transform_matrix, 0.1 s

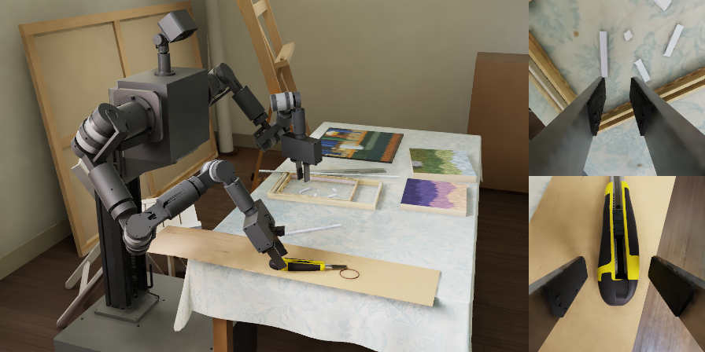R 489 -267 37, 50 16 -85, 28 -96 -1, 65. L 387 296 71, 6 13 -99, 91 -41 0, 24. Camera 951 -1677 823, -32 88 -34, 94 34 0
right matrix: 0.821 0.284 0.495 0.489 0.237 -0.959 0.156 -0.267 0.519 -0.011 -0.855 0.037; gripper: 0.065
left matrix: 0.408 0.911 0.061 0.387 0.902 -0.413 0.128 0.296 0.142 0.002 -0.990 0.071; gripper: 0.024

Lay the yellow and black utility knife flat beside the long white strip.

right matrix: 0.821 0.284 0.496 0.489 0.237 -0.959 0.155 -0.267 0.519 -0.010 -0.854 0.034; gripper: 0.066
left matrix: 0.408 0.911 0.060 0.387 0.902 -0.412 0.128 0.299 0.141 0.002 -0.990 0.070; gripper: 0.025
